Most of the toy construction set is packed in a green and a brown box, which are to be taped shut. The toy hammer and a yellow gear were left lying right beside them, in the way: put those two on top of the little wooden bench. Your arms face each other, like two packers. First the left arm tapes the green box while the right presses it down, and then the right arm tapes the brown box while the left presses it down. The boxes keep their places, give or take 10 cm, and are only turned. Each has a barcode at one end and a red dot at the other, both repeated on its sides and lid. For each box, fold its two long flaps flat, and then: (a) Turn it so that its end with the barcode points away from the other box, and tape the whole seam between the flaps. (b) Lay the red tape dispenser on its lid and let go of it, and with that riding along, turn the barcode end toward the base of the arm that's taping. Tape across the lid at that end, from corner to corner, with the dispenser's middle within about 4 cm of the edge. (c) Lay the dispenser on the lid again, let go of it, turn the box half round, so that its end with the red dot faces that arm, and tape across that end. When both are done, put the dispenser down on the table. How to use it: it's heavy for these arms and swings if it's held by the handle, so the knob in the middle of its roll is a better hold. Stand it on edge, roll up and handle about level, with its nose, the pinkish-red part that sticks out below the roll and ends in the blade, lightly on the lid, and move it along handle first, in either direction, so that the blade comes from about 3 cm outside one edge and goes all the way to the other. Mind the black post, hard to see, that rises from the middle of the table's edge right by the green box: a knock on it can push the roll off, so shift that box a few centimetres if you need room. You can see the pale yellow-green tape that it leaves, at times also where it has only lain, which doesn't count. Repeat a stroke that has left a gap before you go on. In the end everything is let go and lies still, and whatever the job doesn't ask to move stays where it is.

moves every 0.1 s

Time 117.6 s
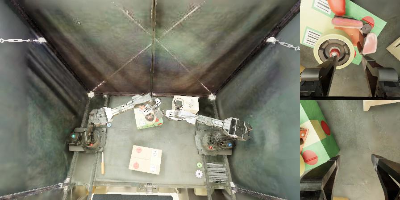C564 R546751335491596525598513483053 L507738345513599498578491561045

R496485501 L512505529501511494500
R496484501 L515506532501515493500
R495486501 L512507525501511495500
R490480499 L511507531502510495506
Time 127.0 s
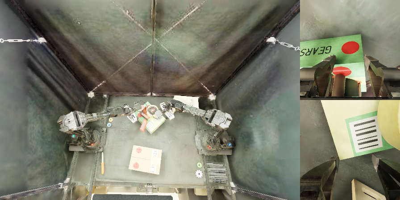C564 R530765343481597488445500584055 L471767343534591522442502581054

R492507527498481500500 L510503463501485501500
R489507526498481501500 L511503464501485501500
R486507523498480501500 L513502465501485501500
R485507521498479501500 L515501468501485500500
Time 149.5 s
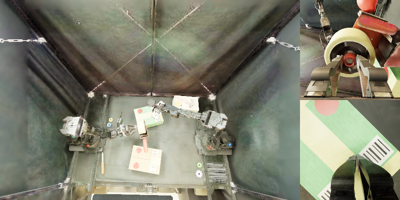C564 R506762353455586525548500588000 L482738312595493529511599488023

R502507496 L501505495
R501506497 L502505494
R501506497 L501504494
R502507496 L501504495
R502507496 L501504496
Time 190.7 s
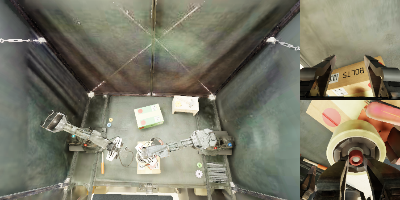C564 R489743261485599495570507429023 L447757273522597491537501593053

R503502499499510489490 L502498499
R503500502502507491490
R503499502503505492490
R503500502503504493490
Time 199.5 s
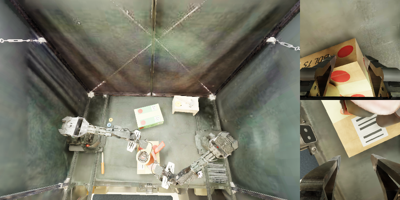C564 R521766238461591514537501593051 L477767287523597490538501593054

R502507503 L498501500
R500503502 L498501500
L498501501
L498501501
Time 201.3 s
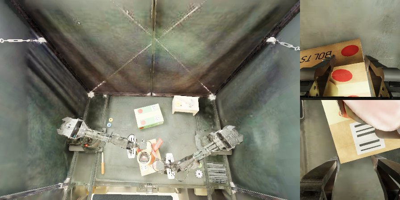C564 R525768249460592499494499600052 L474768278524597501494501600054

R506497529498483500500 L491498471500483500500
R504497529498483500500 L493498470500483499500
R502498529498484500500 L495499470500482499500
R501498529498484501500 L498498470500482499500
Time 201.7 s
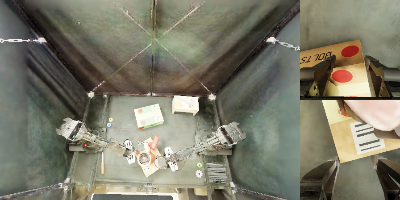C564 R528768257462592488466499594053 L470768271522597507468500595055

R499497528497484501500 L502498469500482499500
R498498528497484500500 L504497468500482499500
R496498528497484500500 L506496469500482499500
R495497528498484500500 L508495469500482498500
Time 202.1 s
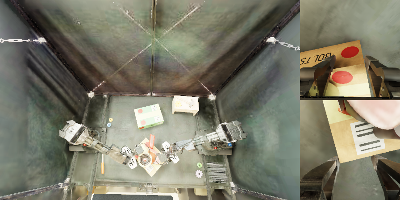C564 R528768264467592479444499583053 L469768264518597513447499584055

R492497528498484500500 L510496470500481498500
R490497525497484500500 L512496471500481498500
R486497523497483500500 L513496472500481498500
R484497523497483501500 L514496473500481498500
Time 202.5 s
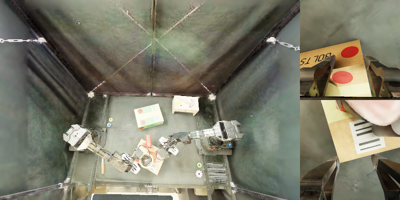C564 R528768273475592471425500566053 L471768256514597518426499567055

R482496522498483501500 L516495475500481498500
R481496522498483501500 L517495476500480498500
R479495521498482501500 L519496477500480498500
R478495518497481501500 L520496479500479498500
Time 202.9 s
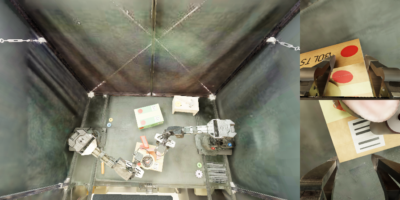C564 R523768281485592465409501541053 L475768247508597521410498543055

R478496516497481501500 L521496481500479498500
R478495514498482501500 L521495484500480498500
R482495508498489501500 L517496490500487498500
R484496505498491501500 L516496492500489498500
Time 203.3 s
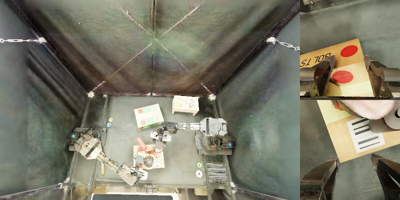C564 R519768286493592462402502521053 L479768242504597523403498523055

R485496503498490502500 L516495493500489498500
R486496503498491502500 L515495495501489498500
R491496502499496501500 L510496497501494498500
R495496501 L506496498501499498500
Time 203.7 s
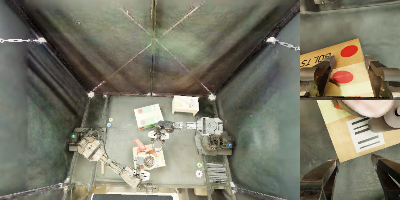C564 R516768288496592461401501512053 L481768240501597523401498514055

R499495500499503501500 L502495498500502498500
R502495501498505501500 L499495497500504498500
R504496502498507501500 L497496496500505498500
R504494500498506501500 L496495498501504498500
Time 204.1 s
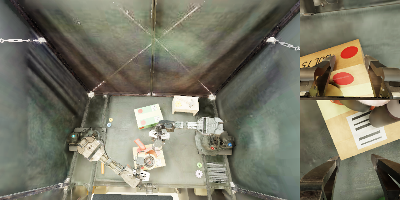C564 R517769289495592461401501515053 L481769240502597523401499516055

R501493498499504502500 L497493498501503498500
R500493496 L498492498
R499493495 L498492498
R500493495 L499492498
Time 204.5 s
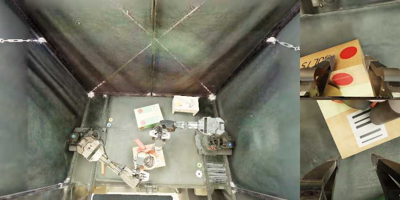C564 R517769290494592462402500518053 L481769240503597523401499517055

R499493496 L499492498
R500495496 L499494498
R500497497 L499496499
R500498498
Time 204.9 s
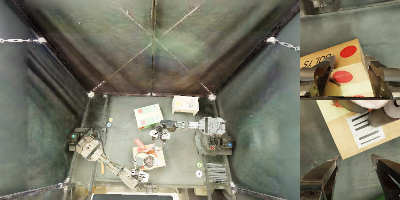C564 R517768289492592461402500519053 L481768239505597523402500519055

hold
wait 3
R500495500 L499493500
R500491500 L499484499
R499484501 L499478498500503499500
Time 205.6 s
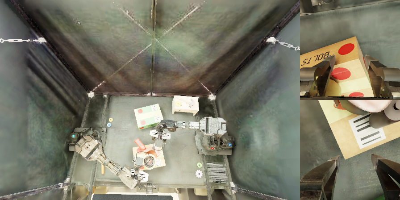C564 R518766289493591460402501519053 L479765240504597525402499519055

R498480502 L500474495499507498500
R497476503502497501500 L502479494500513497500
R497474503503494502500 L503485494501518496500
R497473503504491502500 L502490494501521495500
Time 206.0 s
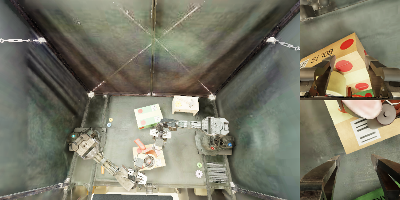C564 R518758289494592461401501516053 L479759239510597524407501536055

R498473501505489502500 L500494496501521495500
R496472498506488503500 L499495497502521496495
R496472497507488503500 L498496497502521496495
R494474493507487503500 L498497497502521496487
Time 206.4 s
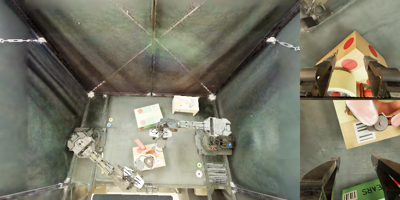C564 R518750289497594467400498503053 L478757238521595522419504559049

R492476491507487503500 L497498496502521495489
R490479487506487503500 L497499496502521496484
R489482483506487503500 L498499495502521496489
R488488481506488502494 L498500495502521496483
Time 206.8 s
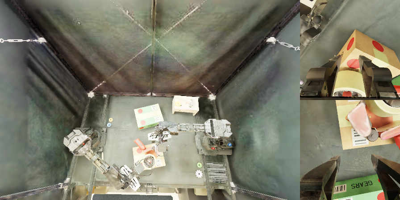C564 R516742284499596473401496489052 L477756237530594517438506578030

R486494479507487501494 L497500495502521496488
R485499478507487501494 L497501495502521496483
R486500477506487501500 L497501495502521496489
R486501477506488501500 L497502495502521496489
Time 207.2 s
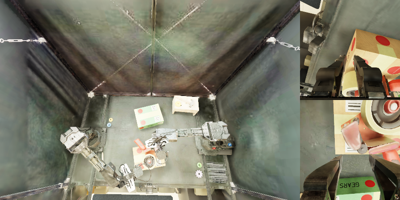C564 R512740277500598479403495476045 L476755236537592511457506590012

R486501478506488501500 L497502495501521495494
R485501477507488501500 L497502495501521496492
R485501477507487502500 L497502494501521496500
R485500477507487502500 L497503495502521496500
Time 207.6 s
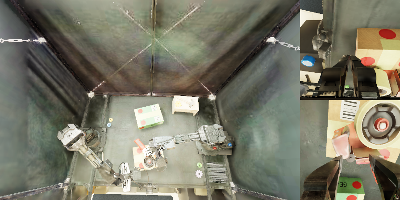C564 R508739268501599487408496461045 L474755235543590501486505599000

R485500477506487502500 L496504494502521496500
R485501477506488501500 L496504494502521496500
R486501479506489501500 L496503494501520496500
R490502485505492501500 L498503495501514498500
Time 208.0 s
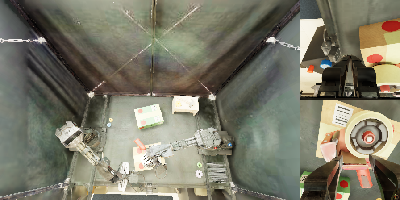C564 R504739261501600494414498450045 L473755233547588492512503599000

R491502487504493501500 L499503496500511498500
R491503489504493502500 L499504497500510499500
R491504489504493501500 L499504497500509499500
R492503490503494501500 L500503498500508499500
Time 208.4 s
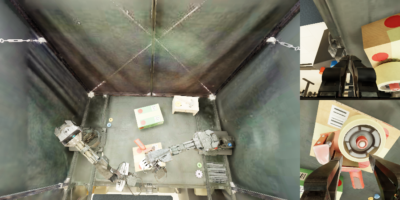C564 R502739257501600497417499444045 L471755232547587487525501597000

R494503493502496501500 L502503499500505499500
R494505495502497501500 L502504499500504499500
R494507495502497501500 L502504499500505499500
R494509494502496501500 L501503499500506499500
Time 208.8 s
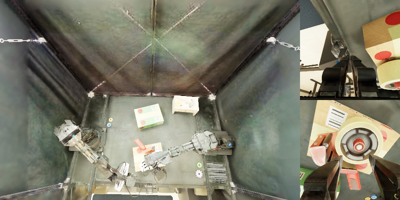C564 R502741256501600499419500442045 L471756231547587484533500594000

R495508494502496501500 L502503500500505500500
R495505496 L503504500
R496503498 L504504501
R496502499 L503504501
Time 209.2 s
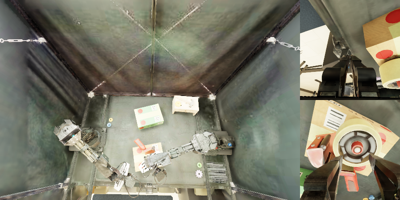C564 R501742255501600500420500440045 L470755231547587482536500593000

R496501499 L503504501
R496501499 L504503500
R497502499 L503503501
L502504500
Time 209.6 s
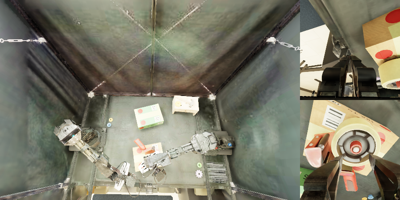C564 R500742255500600501420500440045 L471756232547587482536501593000

L501503500
L500502499
hold
hold
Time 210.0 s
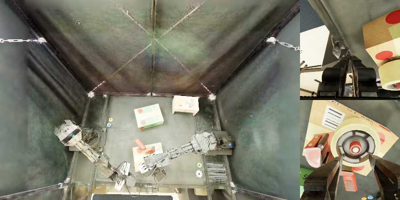C564 R500742255500600501420500439045 L471756232546587482536500593000

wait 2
R501503499
R501506498499498500500
R501509498500498499495
R502512499500498499495
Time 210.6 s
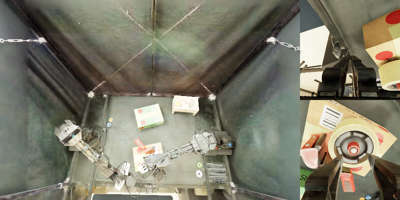C564 R500743254499600500421499438042 L471757232546587482536500593000

R503514500500499498494
R503514499
R503513500
R503511500
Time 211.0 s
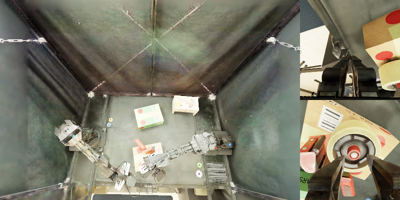C564 R500746254499600500422499438038 L471757232546587482536500593000

R503511500500500499494
R503512500500500499494
R503510500
R503507500
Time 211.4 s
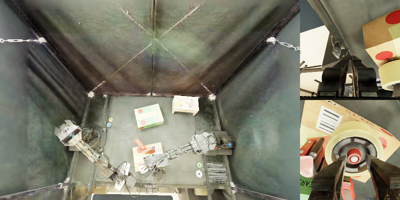C564 R499749254499600500422499438032 L471757232546587482536500593000

R504505500
R503504500
R503503500
R503503500
R503502500
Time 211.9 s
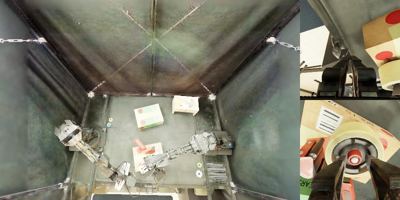C564 R500750254499600500422499437032 L471757232546587482536500593000

R502502500500500499468
R502502500500500499468
R501502499500500500477
R501502499500500499477
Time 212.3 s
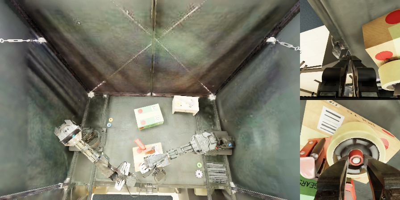C564 R500750254500600500422500438024 L471757232546587482536500593000

R500502499500500500477
R501502499
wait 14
R500493499496500496490
R501485498492500493490
R501476498486500492490
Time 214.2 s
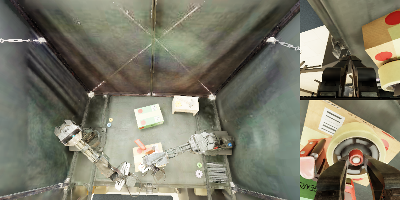C564 R501749254506600495422501437024 L471757232546587482536500593000

R499467498483501494490
R496465500480501502490
R494467502480502509490
R494466504480503515490
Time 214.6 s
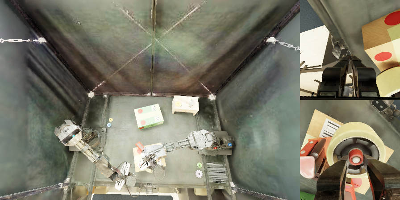C564 R502745252510597476422493437024 L471757232546587482536500593000

R495460503480504518490
R496459501481505520490
R497460501483505521490
R499461501487507523490
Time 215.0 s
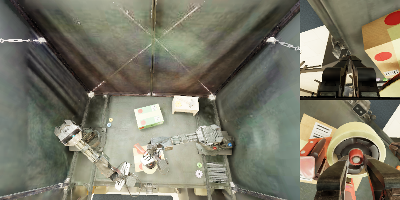C564 R501738252490589455425464445023 L471757232546587482536500593000

R500462501490508524490
R501463500493510525490
R502465499494511525490
R503469499496512525490
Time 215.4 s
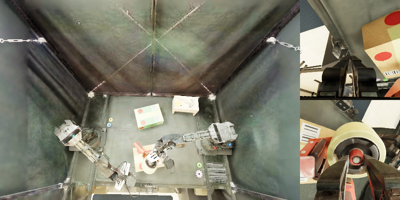C564 R503733252468581451430445454023 L471757232546587482536500593000

R505471496497513524490
R507474494499514524490
R507474494500515523490
R508476495499514523490
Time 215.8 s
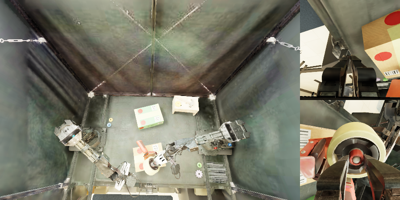C564 R507729249440569459440428466023 L471757232546587482536500593000

R510477495497513524490
R512478494494511525490 L503500503
R515478492491508525490 L506500506
R514479492491506523490 L515499517
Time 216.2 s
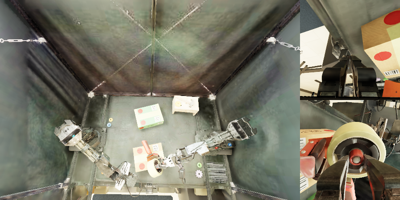C564 R513728246422551463455414477023 L472757233546587482537500593000

R513480493491506521490 L524498526
R511481495491506519490 L528498531
R511480494492506518490 L528499532
R512481494493506518490 L528499532
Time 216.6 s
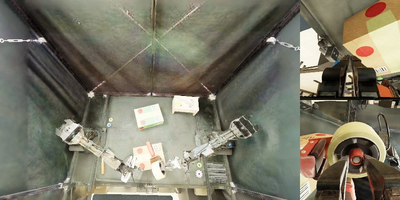C564 R519727243413533464469406487023 L481756243546587482537500593000

R513482494493506518490 L529499533499498499500
R507483496495504514490 L519499522
R509486495496505516490 L519503521
R512491494497506517490 L521506522
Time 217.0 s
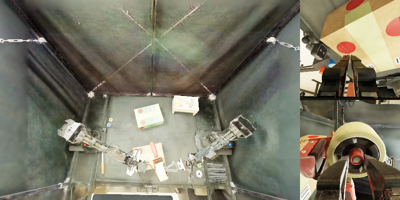C564 R524726242407518468483402493023 L488757251547587482537500593000

R513494492497506517490 L522507525
R512501491501507517490 L515509519
R508506495504509517490 L509510509
R505506496504508515490 L504509503
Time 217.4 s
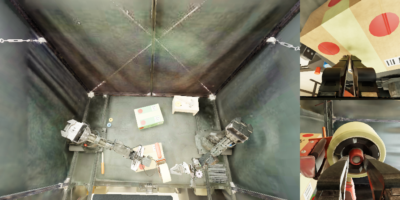C564 R528729239403505475497400493023 L493760257547586482536500593000

R502505498503506512490 L501508502
R499504498502504509490 L498508502
R498503499501503507490 L496510503
R498501498501502506490 L495510504
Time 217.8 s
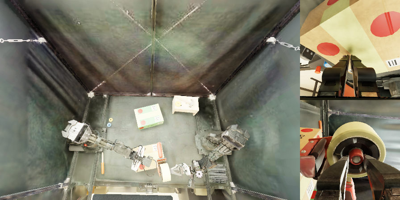C564 R529734240402498482504401488023 L494761256548586481536500593000

R499498497500501506490 L494509504
R499498496499500505490 L494509504
R499499496499499504490 L494510505
R499500496499499503490 L494510505
